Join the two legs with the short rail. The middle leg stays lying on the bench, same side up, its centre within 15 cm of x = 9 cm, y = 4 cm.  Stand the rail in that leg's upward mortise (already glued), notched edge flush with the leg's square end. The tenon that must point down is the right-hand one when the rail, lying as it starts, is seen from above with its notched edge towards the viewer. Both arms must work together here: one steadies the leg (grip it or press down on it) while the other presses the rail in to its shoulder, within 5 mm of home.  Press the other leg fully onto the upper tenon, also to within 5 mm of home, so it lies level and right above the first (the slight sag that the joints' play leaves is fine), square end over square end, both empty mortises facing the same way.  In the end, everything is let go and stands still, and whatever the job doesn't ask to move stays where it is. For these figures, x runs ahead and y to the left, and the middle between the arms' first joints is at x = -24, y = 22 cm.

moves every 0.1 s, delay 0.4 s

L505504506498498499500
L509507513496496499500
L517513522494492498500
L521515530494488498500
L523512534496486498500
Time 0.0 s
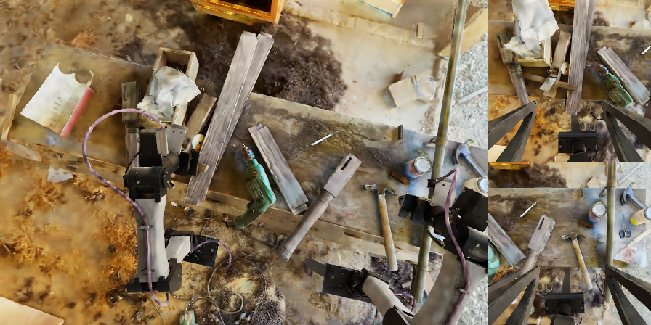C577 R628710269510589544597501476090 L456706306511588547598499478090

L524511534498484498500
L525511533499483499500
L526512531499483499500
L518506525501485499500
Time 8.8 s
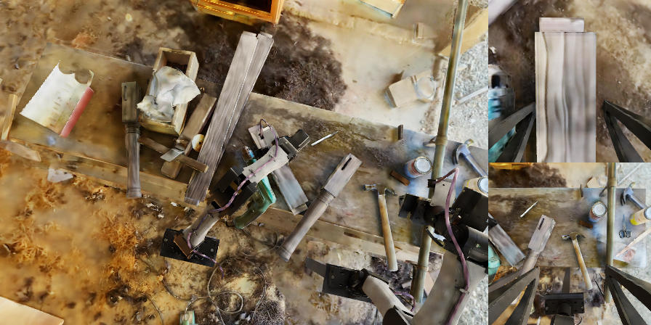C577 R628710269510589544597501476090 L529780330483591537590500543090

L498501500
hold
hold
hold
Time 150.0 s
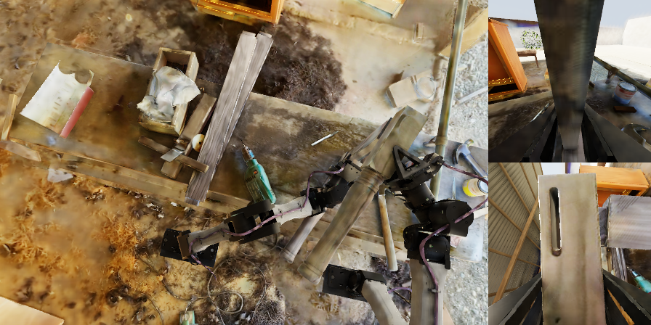C577 R592671298455497589506600506059 L599741310559514579580498440027

R514523511487506503490 L500513498500502506500
R514526512486506504490 L500512498500502506500
R514526512486506504490 L500513498500502505500
R514529512485506505490 L499513498500502505500
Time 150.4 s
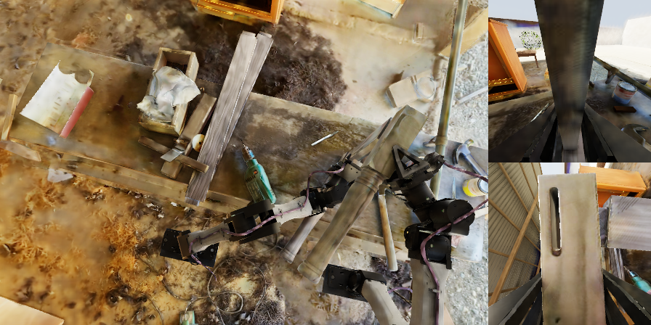C577 R592671298455499589508599506059 L599741310560513579580498440027

R513531511483506506490 L499512498500501505500
R513531511483506506490 L499512498500501505500
R512531511483506506490 L499512498500501505500
R511531510483507506490 L499512499500501505500
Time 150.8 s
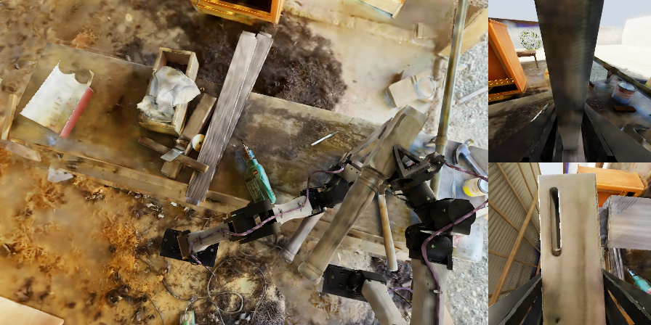C577 R592671298455500589508600505059 L599741310560514579580498440027

R510531510483507506490 L499512499500501505500
R509532510482507506490 L499512499500501505500
R510532509482507506490 L499512499499501505500
R510532509483507506490 L499512499499501505500
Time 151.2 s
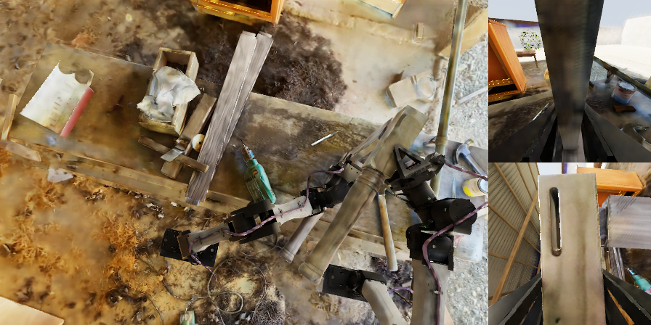C577 R593671298456500590507600503059 L600741309560514579580498440027

R510532509484507505490 L499512499499501505500
R509533509484507505490 L499512499499501505500
R509533509484506505490 L499512499499501504500
R509533509484506505490 L499512499499501504500
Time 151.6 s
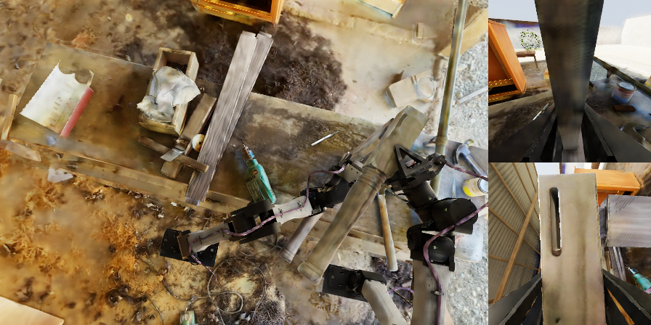C577 R593670298457502590505600501059 L600741309560513579579499439027

R509533509484506504490 L498512499499501504500
R509533509484506504490 L499512499499501505500
R509533509485506504490 L499512499499501505500
R509533509485505504490 L499512499499501504500
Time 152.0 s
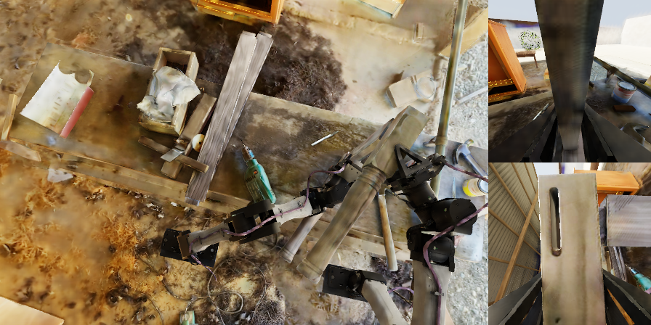C577 R593670298458502591504600500059 L600741309560513579579499439027

R509533509485505504490 L498512499499501504500
R509533509485505504490 L499512499499501504500
R509533509485505504490 L499512499499501505500
R509533509485505504490 L498512499499501504500
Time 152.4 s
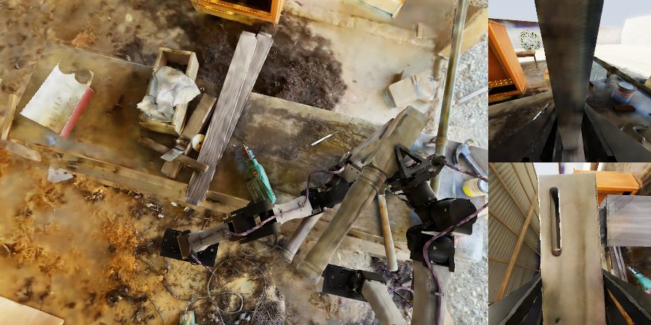C577 R593670298458502591504600500059 L600741309560513579579499439027

R509532509485505504490 L499512499499501504500
R508530508486505503490 L499512499499501504500
R507528506487504503490 L498512499499501505500
R506528506487504503490 L498512499499500504500
R506528506487504502490 L498512499499500504500
R506528506487503502490 L498512499499500504500
R506528506488503502490 L498512499499500504500
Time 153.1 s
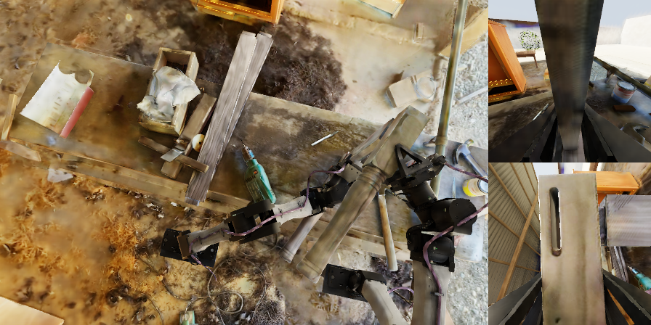C577 R593670298458502591503600499059 L600741309560514579579499439027

R506528505488503502490 L498512499499500504500
R506528505488503502490 L498512499499500504500
R506528505488503502490 L498511499499500504500
R506528505488503502490 L498511499499500504500
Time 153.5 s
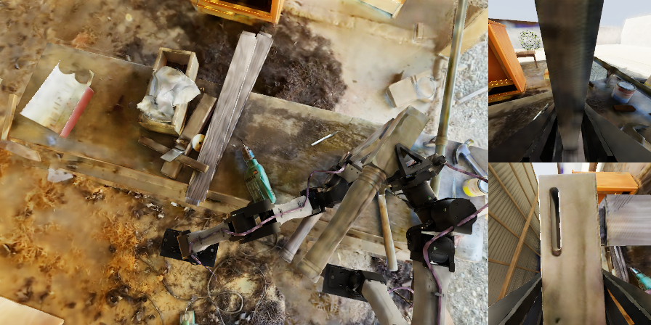C577 R593670298459502591503600499059 L600741309560513578579499439027

R506528505488503502490 L498511499499500504500
R506528505488503502490 L498511499499500504500
R506528505488503502490 L498511499499500504500
R503518501494502501490 L498511499499500504500
R501509497499500501490 L498511499499500504500
R499497493506499500490 L499511498499501504500
R496486489512497499490 L499511498499501504500
R493477486516495498490 L501511496499502504500
R491465482521494497490 L503510493499503504500
R488458479523493497490 L504510491499504504500
R486450476526492496490 L506510489499505503500
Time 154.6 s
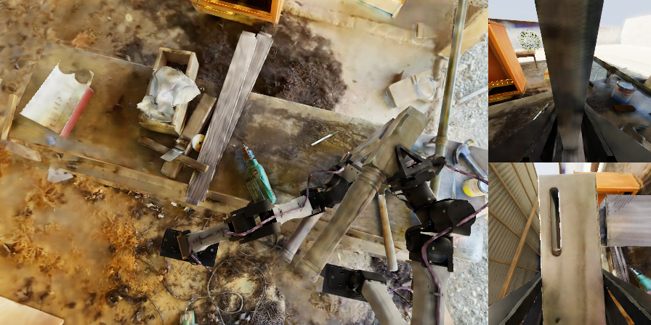C577 R593670298459500591503600501059 L600741309561513578579499439027

R484450477525491496490 L507510488499506503500
R482448477525491495490 L508510487499506503500
R481447476524491495490 L510510485498507503500
R479447476524491494490 L511510483498508503500
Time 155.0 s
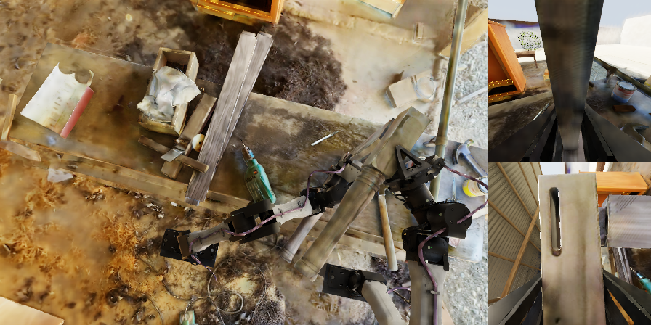C577 R593671298459495591501600506059 L600741309561513578579499439027

R479448477524490494490 L511509483498508503500
R477448477524490494490 L511509483498508503500
R477448477524490494490 L511509483499508503500
R477446475524490494490 L511509483499508503500
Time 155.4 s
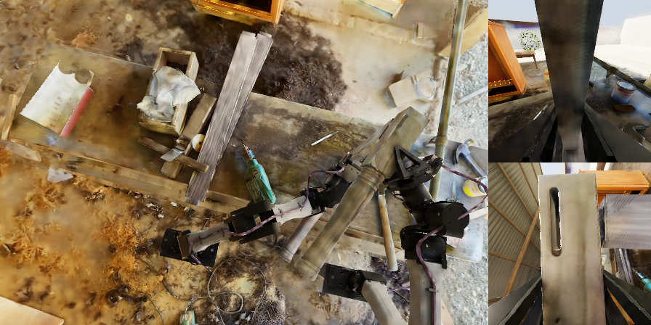C577 R593672299458494591500600506059 L600741309561513578579499439027

R478445474524490494490 L511509483499508504500
R478446475523491493490 L511509483499508504500
R479447476522491492490 L511509483499508504500
R480448478520492490490 L511509484499508504500
R480449479518492489490 L511509484499508504500
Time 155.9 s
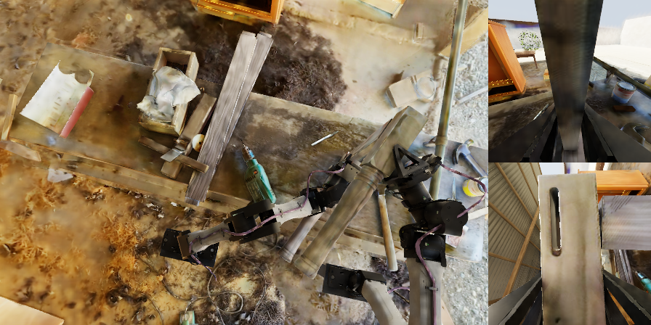C577 R593673299459495591500600505059 L600741309561513578579499439027

R480450480517492488490 L510510484499508504500
R483449481519494489490 L508510486499506504500
R487447482520495490490 L507510489499505504500
R491446483522496490490 L504510492499504504500
R494446485522498491490 L502510495499502504500
R498445487523499491490 L500510498499501504500
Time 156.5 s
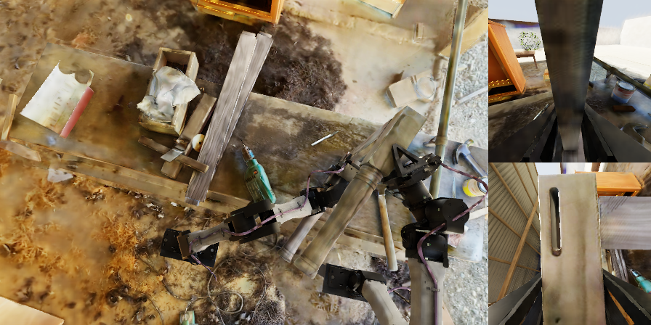C577 R593674300459500591503600501059 L600741309561513578579499439027

R500445488523501491490 L498511501499500505500
R500445488524501491490 L498511501499500505500
R501444488524501491490 L498511499499500505500
R501447489522500492490 L498511499499500505500
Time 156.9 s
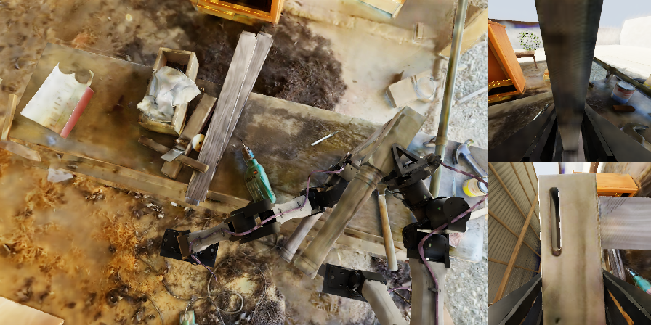C577 R593674300459502591505600500059 L600741309561513578579499439027

R501449489520500493490 L498511499499500505500
R501452490517499494490 L499511498499500505500
R502455490515498495490 L499511498499500505500
R501457490513498497490 L499511498499500505500
R501460490513498497490 L499511498499500505500
R500461490512499498490 L499511498499500505500
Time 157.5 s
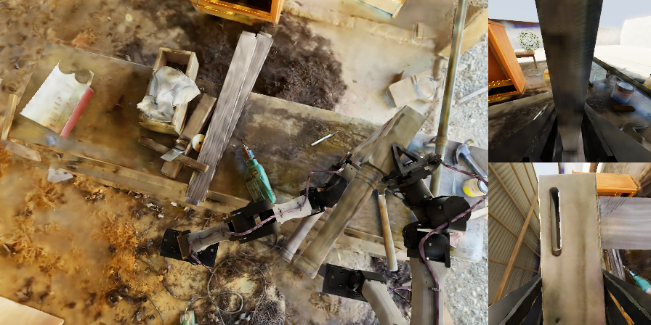C577 R593674300459502591505600500059 L600741310561513578579499439027

R499462490512499498490 L498511498499500505500
R498463490512499499490 L498511498499500505500
R498465490511500499490 L498511498499500505500
R497465490511500499490 L498511498499500504500
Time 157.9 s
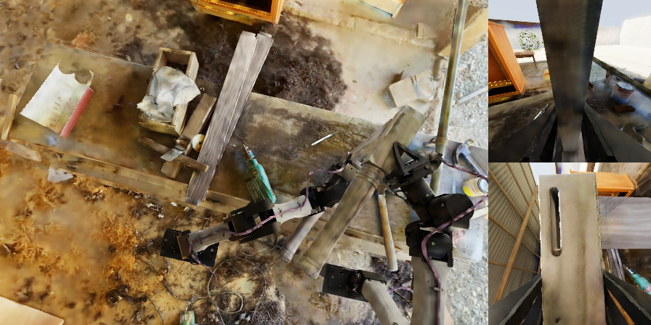C577 R594674300459505591504600497059 L600741310561513578579499438027

R497466490511500500490 L498511498499500504500
R496467490510501500490 L498511498498499504500
R496468490509501501490 L498511498498499504500
R498476492507501501490 L498511498498499504500
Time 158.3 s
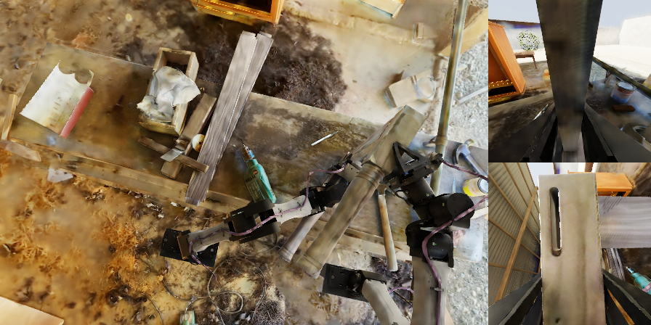C577 R594674300459506591503600495059 L600741310561513578579499438027

R499484493505500501490 L498511498499499504500
R500490493503500501490 L498511498499500504500
R499496494501499502490 L498511499499499504500
R498496494 L498511499499499504500
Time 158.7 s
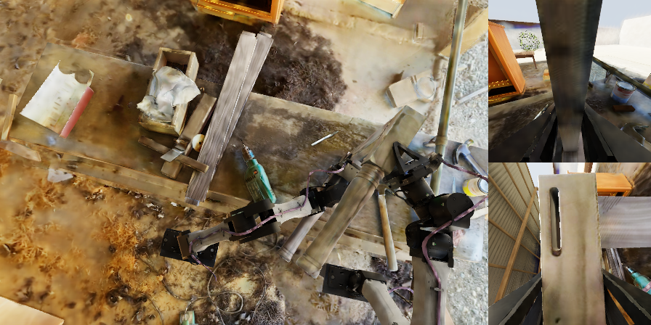C577 R594674300459506591503600495059 L600741310562513578579499438027

R498496494 L498511498499499504500
R498496494 L498511498499499504500
R498495494 L498511499499499504500
R498495494 L497511499498499504500
R498495495 L497511499499499504500
R498495495 L498511499499499504500
R498495495 L498511499499499504500
R498495495 L498511499499499504500
R498495494 L498511499499499504500
R498495495 L498511499498499504500
R498495495 L498511499498499504500
R498495495 L498510499498499504500
R498495495 L498510499499499504500
